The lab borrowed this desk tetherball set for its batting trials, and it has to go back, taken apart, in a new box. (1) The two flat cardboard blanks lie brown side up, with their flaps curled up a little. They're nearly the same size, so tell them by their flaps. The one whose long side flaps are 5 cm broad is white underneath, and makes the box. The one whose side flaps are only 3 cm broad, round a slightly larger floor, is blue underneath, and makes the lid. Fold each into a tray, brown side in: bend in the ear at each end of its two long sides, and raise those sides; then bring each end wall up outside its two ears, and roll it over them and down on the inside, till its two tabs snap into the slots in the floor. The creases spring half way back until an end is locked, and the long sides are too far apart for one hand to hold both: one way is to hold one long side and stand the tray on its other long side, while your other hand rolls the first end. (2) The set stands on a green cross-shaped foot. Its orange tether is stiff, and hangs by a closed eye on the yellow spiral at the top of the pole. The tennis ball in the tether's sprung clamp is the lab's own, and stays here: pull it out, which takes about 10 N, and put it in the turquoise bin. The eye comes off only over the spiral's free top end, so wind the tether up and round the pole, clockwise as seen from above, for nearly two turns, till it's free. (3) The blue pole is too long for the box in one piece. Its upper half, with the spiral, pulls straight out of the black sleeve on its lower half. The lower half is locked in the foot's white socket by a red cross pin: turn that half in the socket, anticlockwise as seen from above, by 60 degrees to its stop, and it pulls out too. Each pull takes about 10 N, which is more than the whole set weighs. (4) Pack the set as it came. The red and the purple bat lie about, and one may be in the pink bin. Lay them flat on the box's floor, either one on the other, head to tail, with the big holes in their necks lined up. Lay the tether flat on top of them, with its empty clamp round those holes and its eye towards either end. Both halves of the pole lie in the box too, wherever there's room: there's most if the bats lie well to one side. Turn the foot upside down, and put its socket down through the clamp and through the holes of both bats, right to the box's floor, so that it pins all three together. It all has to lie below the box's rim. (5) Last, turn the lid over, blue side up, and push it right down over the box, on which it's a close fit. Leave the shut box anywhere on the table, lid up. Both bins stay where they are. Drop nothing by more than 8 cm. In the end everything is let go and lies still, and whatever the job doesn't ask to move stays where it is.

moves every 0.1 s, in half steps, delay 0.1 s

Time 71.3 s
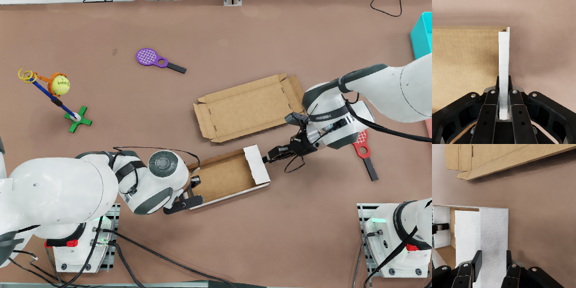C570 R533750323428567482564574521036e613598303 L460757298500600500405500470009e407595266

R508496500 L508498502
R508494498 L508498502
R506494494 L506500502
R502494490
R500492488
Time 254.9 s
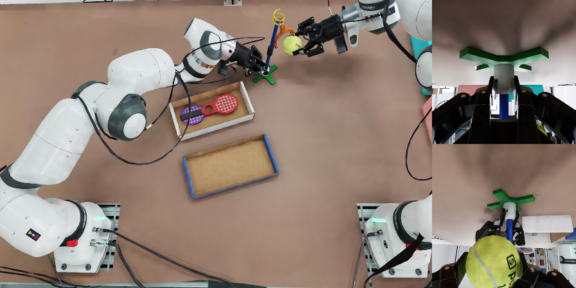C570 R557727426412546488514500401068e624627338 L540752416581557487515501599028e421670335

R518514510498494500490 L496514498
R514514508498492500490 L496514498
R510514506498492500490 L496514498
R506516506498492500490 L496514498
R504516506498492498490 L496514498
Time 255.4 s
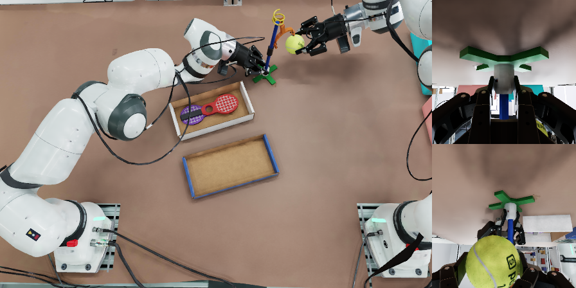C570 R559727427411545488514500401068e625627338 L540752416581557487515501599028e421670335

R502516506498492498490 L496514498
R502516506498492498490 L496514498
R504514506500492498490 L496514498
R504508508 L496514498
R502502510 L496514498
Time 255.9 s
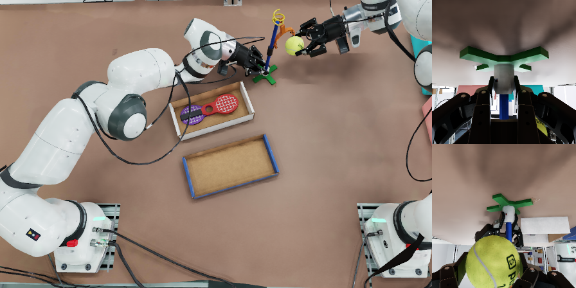C570 R560729427412544485516500401068e625630339 L540752416581557487515501599028e421670335

R500494506 L496514498
R500492502 L496514498
R500494498 L496514498
R500496496 L496514498
R500496496 L496514498
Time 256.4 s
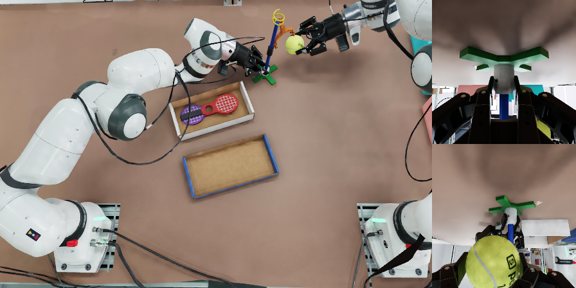C570 R560729428412545484518501402068e625632340 L540752416581557487515501599028e421670335

R500496496 L496514498
R500496496 L496514498
R500496496 L496514498
R500496496 L496514498
R500496496 L496514498
R500496496 L496514498
R500498496 L496514498
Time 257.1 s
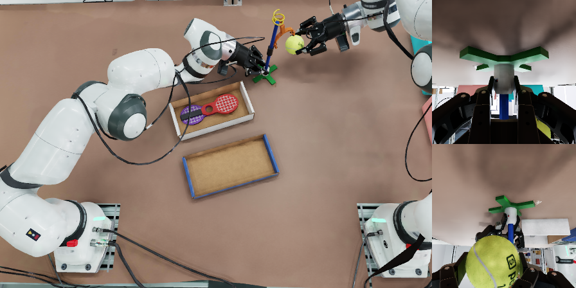C570 R560729428412545484517500402068e625631340 L540752416581557487515501599028e421670335

R500500496 L496514498
R500500496 L496514498
R500502496 L496514498
L496514498
L496514498
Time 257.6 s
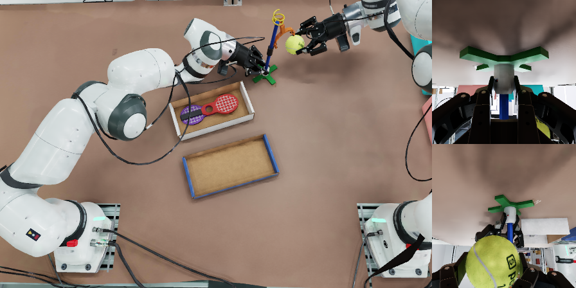C570 R560729428412545484517500402068e625631340 L540752416581557487515501599028e421670335

L496514498
L496514498
L496514498
R528490504 L496510500500498502534
R556478507 L498506500500498502534
R580468509 L498502500500498502534
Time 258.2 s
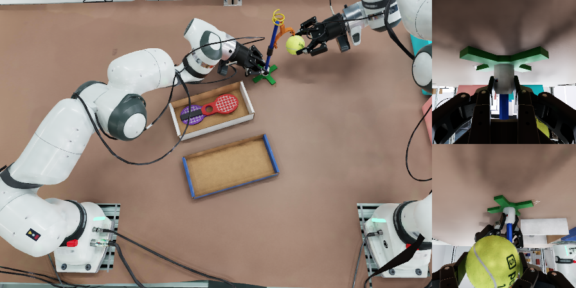C570 R561728428412546484517500402068e625630340 L540752416581557487516501599033e421670335

R572466507 L500496502500498500523
R576464505498502502490 L502488506502498500510
R578466501 L502482506
R584468499498500500490 L504482506
R568472499 L504482506
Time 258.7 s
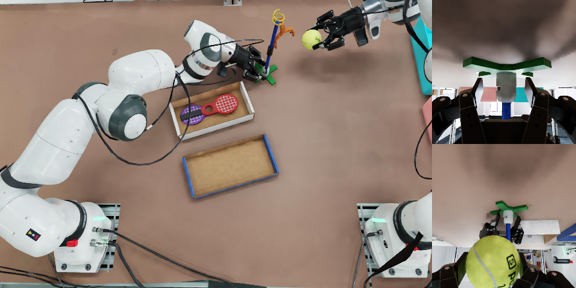C570 R576723429413547485517500401068e630628339 L539755415580558486516501599062e421671335

R570478495500502494490 L492474508
R576484491500502486490 L480466508
R584484487500502482490 L468460506
R568484489500502486490 L464466501
R570488489500504482490 L452462497
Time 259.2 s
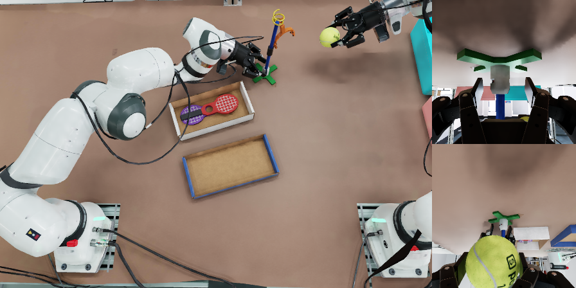C570 R591720429417554486516499401068e634623336 L538752418581558489514500599062e420668336

R576494485500506478490 L442458493
R586498485500506474490 L434454491
R568498487502506480490 L444456487
R568496487502506478490 L438446481496502496500
R572500487502506474490 L432436477494500496500
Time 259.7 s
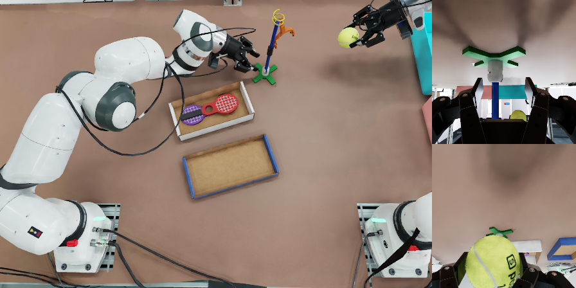C570 R607719426425565488514498401068e635617332 L529747422580560490514499599062e416659338

R582502485502506470490 L424428475494500496500
R564500489502506476490 L434434473494500494500
R564498489502506476490 L432428467492498496500
R570500487502504474490 L433424461488496496500
R582502487502504472490 L429418457488494496500
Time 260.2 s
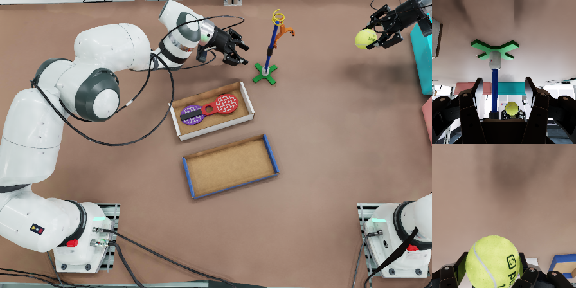C570 R622718423437577491511497401068e636612327 L519738423579560491511501599062e410646338

R564500491502504478490 L439428457488494496500
R566498491502506476490 L435426455486492498500
R572500489502506474490 L433424455484490498500
R582500487502506470490 L429420455484488500500
R564498491502504476490 L439430457486492498500
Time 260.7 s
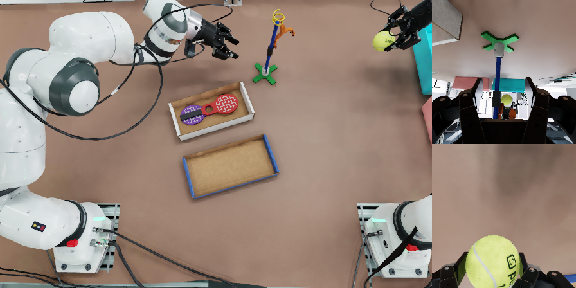C570 R637719420450586493508497400068e636608323 L509727422579561493505505600062e404632335

R566496489502504476490 L435428457486490498500
R572498489502504474490 L431426459484490498500
R582498489504506470490 L425422459484488500500
R564498493504504476490 L435434461486490500500
R566496491504504476490 L433430461486490500500
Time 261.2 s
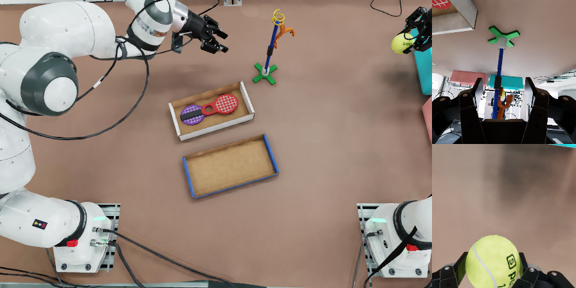C570 R653718417465594495505497400068e636605319 L499715421578562495498510599062e398621330

R572496491502504474490 L431428459484488500500
R582496489502506470490 L425424459484488500500
R564496493502504476490 L435436461486490498500
R566496495504504478490 L433434459488490500500
R572496495504504476490 L431432459486490500500
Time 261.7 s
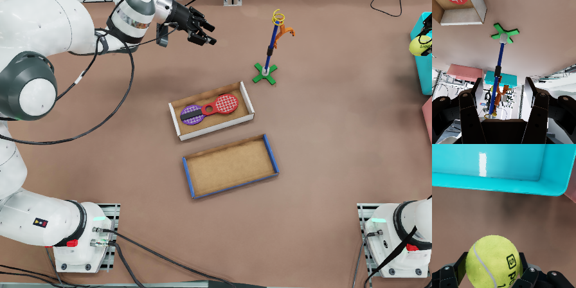C570 R668718414480598497503498400068e637603317 L488704420578563497491516598062e393612323

R586496495504504474490 L427426459486488500500
R566496497502504478490 L437438461488492500500
R568498501502502482490 L433436459488492502500
R572502505502502484490 L429436457486490502500
R586506507502502484490 L423432459486490504500
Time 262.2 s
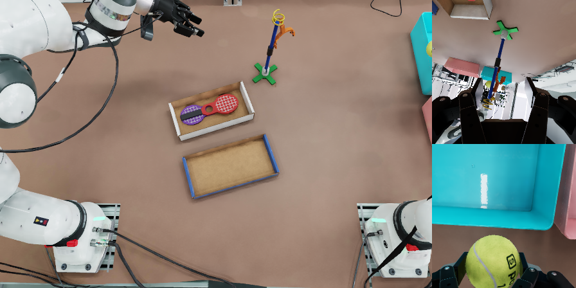C570 R682718412493600499501499400068e637602316 L478692419577563499484521596062e389604316

R574508509502502488490 L435444459488492502500
R582516513500500490490 L453462461490496502500
R592522517500498492490 L473482462492498500500
R606526523500496492490 L484496466
R592524529500496494490 L488502468
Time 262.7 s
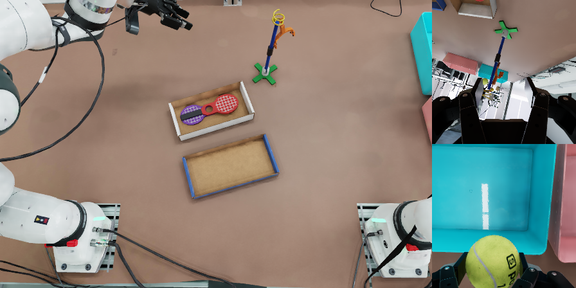C570 R695718410497600500497500400068e640603316 L471684418577564501478525594062e386600310

R590530535500494496490 L488500470
R585536539 L490496472
R585542543 L490492476
R569564541 L492490482
R551584541 L494492490
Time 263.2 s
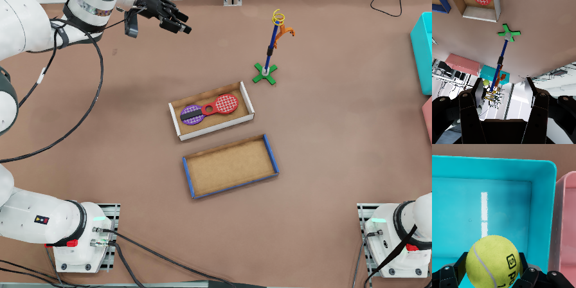C570 R712722410501600499498499400068e644608322 L470685415576565499479527594062e386599309

R527598538 L498494496
R513604540
R507598540 L506500502
R505588538 L506502504
R507574536506498502490 L506502504
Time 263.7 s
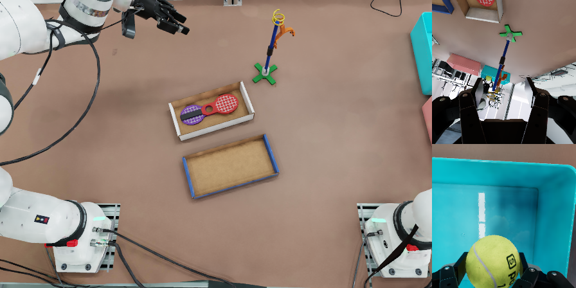C570 R716737410501600497499497400068e647616329 L469684413576565499479527594062e385598307

R508552534506498502490 L504502506
R508542532506498504490 L504502506
R506538532506498504490 L504502506
R506538532508498504490 L502502506
R506540532506498504490 L502502506
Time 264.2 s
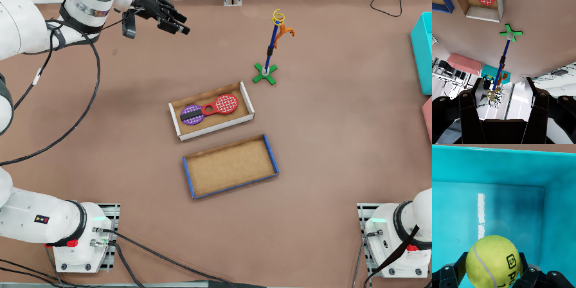C570 R716744410502600497499497400068e648619332 L469684413577564499479527594062e385598307

R506542530506498504490 L502502506
R506542530506498504490 L502502506
R506542530506498504490 L502500506
R506538530506498504490 L502500506
R506532530506498504490 L502498506
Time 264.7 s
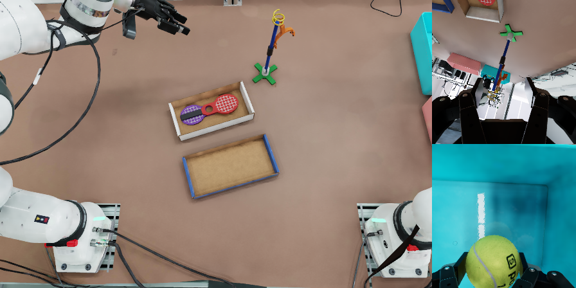C570 R716747410502600497498497400068e648621333 L469684413577564498479528594062e385598307

R506526532506498504490 L502498506
R506522532506498504490 L502498506
R506520532506498504490 L502500504
R508520526506498504490
R508516518
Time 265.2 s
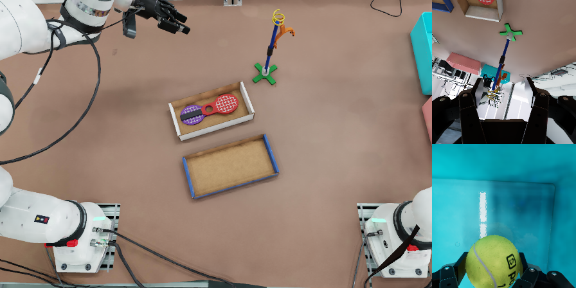C570 R716749413500600499499499400068e649623334 L469684414577564499479527594062e385598308

R504508510
R500500504
R496496502
R494496500
R496498498
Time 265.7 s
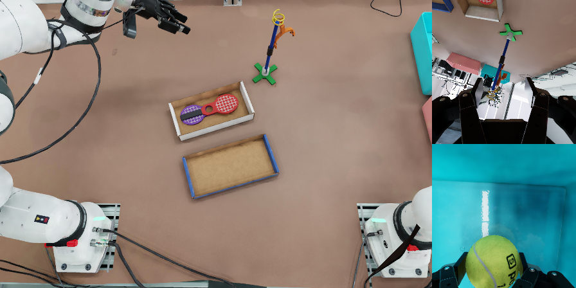C570 R717751415500600500499500400068e651625336 L469684414577564499479527594062e385599308

R498496496
R498496496
R498496496
R498496496
R498496496
R498496496
R498496496
R498496496
R498496496
R498496496
R498496496
R498498496
R498498496
R498500496
hold
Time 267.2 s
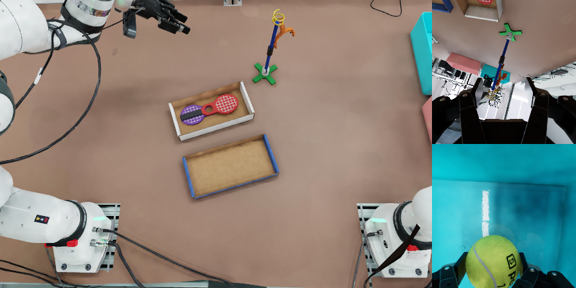C570 R717751415499600500499500400068e651625335 L469684414577564499479527594062e385599308

hold
hold
hold
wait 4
R502500500500500500516
R500500500500500500516
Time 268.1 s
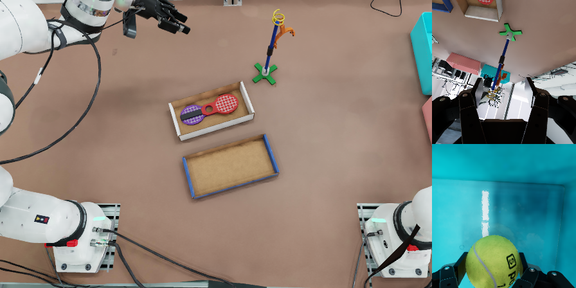C570 R716751414499600500499500400068e650625335 L469684414577564499479527594062e385599308

R500500500500500500516
R500500500500500500511
hold
hold
hold
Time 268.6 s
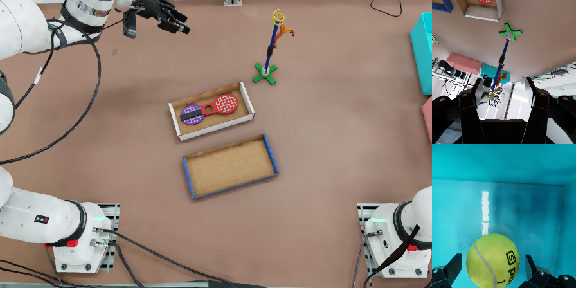C570 R716751414499600500499500400084e650624335 L469684414577564499479527594062e385599308

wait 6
R500452500
R500404500
R498362498
R494336494
R468342490494496504500
R442360491490496506500
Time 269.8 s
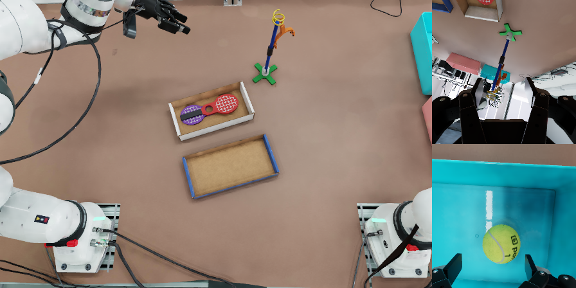C570 R716733416498600503500503400084e649617330 L469684414577564499479527594062e385599308

R420414493488494508500
R412462495488494508500
R412498497486492508500
R438514493488494506500
R438516493488494506500
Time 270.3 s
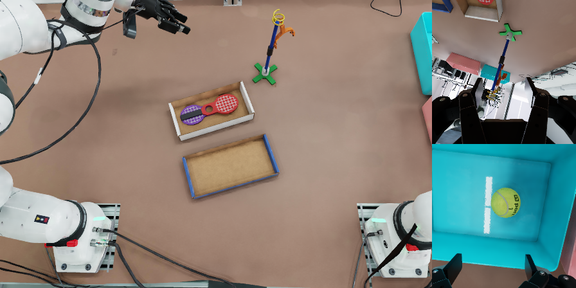C570 R700718417490599500506501400084e645609323 L469684414577564499479527594062e385599308

R434512495488494508500
R420508499490494510500
R434504501492496508500
R430502503492496508500
R422502501492496510500
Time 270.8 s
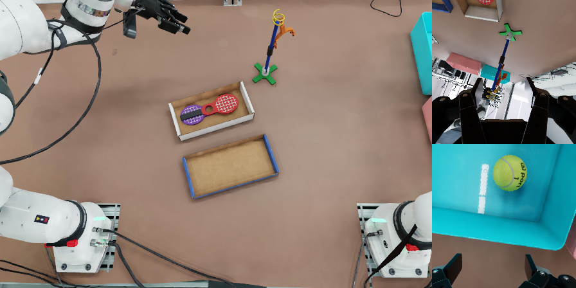C570 R686721417484599495512497401084e643609324 L469684414577564499479527594062e385599308

R412502503492496514500
R428500503494498512500
R426500503494498512500
R420500505494498514500
R408502505494498516500
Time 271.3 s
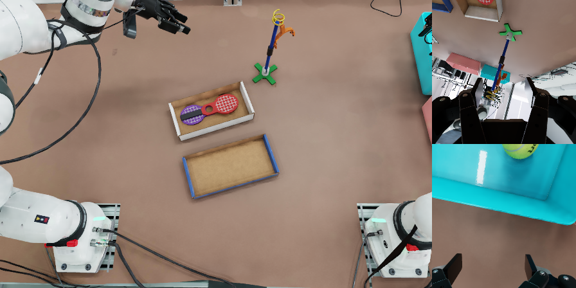C570 R672722418478597491518495402084e641610324 L469684414577564499479527594062e385599308

R426500505494498512500
R426502507494498512500
R420504507492498514500
R412506509492498516500
R430504509492498512500
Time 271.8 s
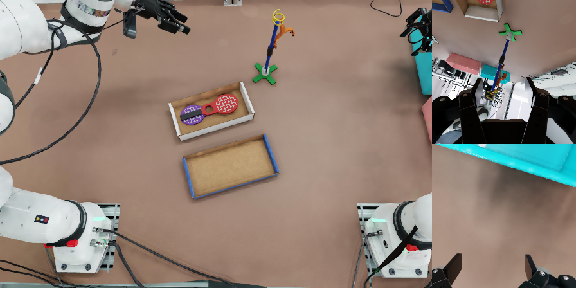C570 R656723419471595488523494403084e639610325 L469684414577564499479527594062e385599308

R430506513492498510500
R424510515492498512500
R414512519492496514500
R432512519492498510500
R432514521492496510500
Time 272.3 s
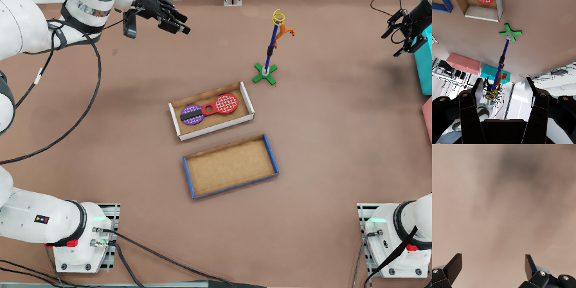C570 R641724418464592484528494404084e637610325 L469684414577564499479527594062e385599308

R428516525492496512500
R418516527492496514500
R436516525492496510500
R432516525492496510500
R426516525490496512500
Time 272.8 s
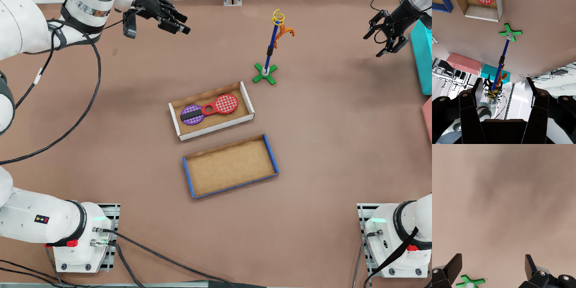C570 R626725419458589480533494406084e634613328 L469684414577564499479527594062e385598308

R414514527490496514500
R432514525492496512500
R430516527492496512500
R426516525492496512500
R416516527490494514500
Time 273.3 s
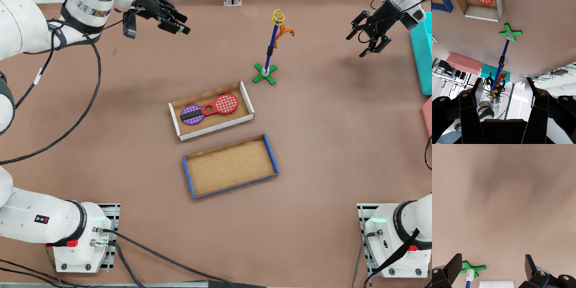C570 R611726420452585476538494408084e632616331 L469684414577564499479527594062e385598308

R432514525492496510500
R430516527490496512500
R424516525490496512500
R414516527490496514500
R432514525492498512500
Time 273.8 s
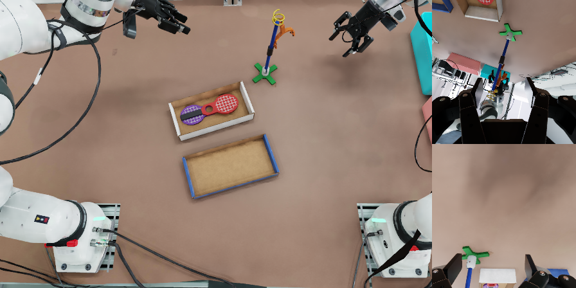C570 R597728421448580471543495410084e630621334 L469684414577564499479527594062e385598308

R428516525492496512500
R424518523490496514500
R416518523490494514500
R410524523490494516500
R408530523490494516500
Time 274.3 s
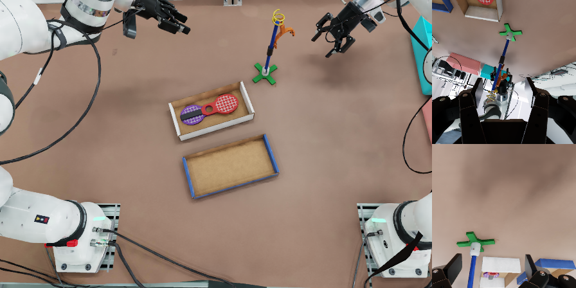C570 R581730422443575466548496412084e627628338 L469684414577564499479527594062e385598308

R418530521490494514500
R420534519490494516500
R420534517488494516500
R436528517490496514500
R436530517490496514500
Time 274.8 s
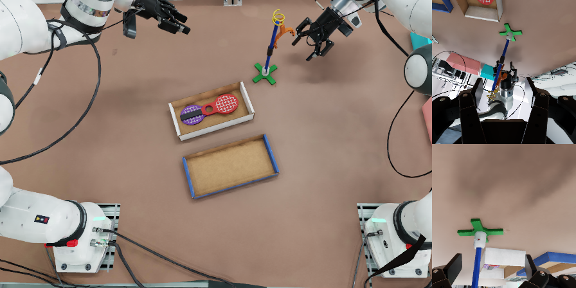C570 R565735422439568459554498416084e624638343 L469684414577564499479527594062e385598308

R440530517490496514500
R442528515490498514500
R460522517492500510500
R468518518494500508500
R472514516494500508500
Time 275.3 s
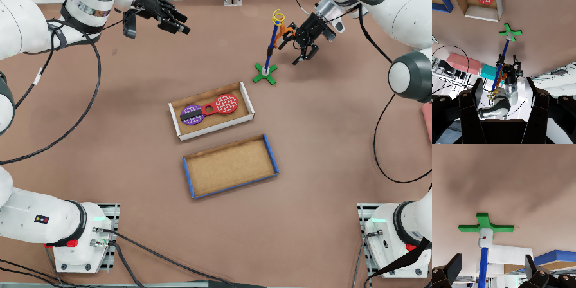C570 R554740421437563455558499418084e621649346 L469684414577564499479527594062e385598308

R474510516492502508500
R476510514492502508500
R480510514492502508500
R482510514494502506500
R484510514494502506500
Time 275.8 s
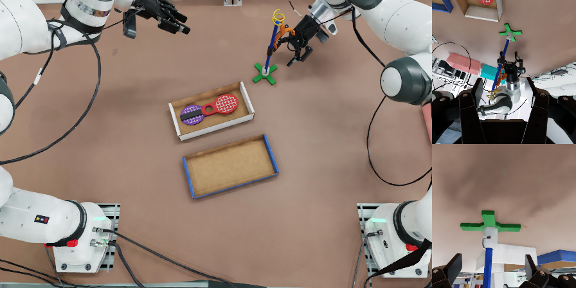C570 R548742421436560453560501420084e620655348 L469684414577564499479527594062e385598308

R486508514494502506500
R488506512492504506500
R494506514492504504500
R500504514494504504500
R504502514494504504500
